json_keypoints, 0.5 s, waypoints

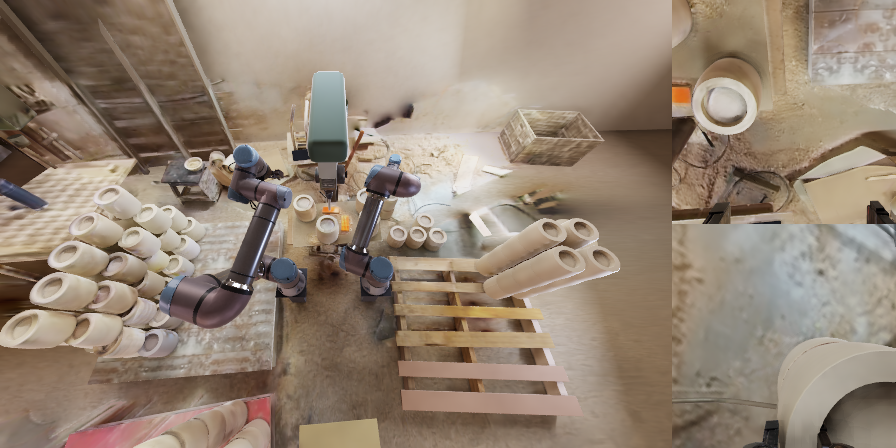R 712 -399 253, 0 0 -100, -86 -50 0, 25. L 382 298 750, 48 2 -88, -1 100 2, 88. Camera -340 -8 1534, 51 -1 -86, -1 -100 0
{"right": {"points": [712.2, -399.9, 372.9, 731.9, -388.0, 253.0, 692.8, -410.7, 252.9]}, "left": {"points": [324.2, 295.3, 855.0, 381.8, 351.8, 751.1, 382.6, 244.2, 748.9]}}

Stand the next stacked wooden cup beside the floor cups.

{"right": {"points": [712.3, -400.2, 393.7, 721.2, -394.7, 273.8, 703.9, -404.7, 273.7]}}
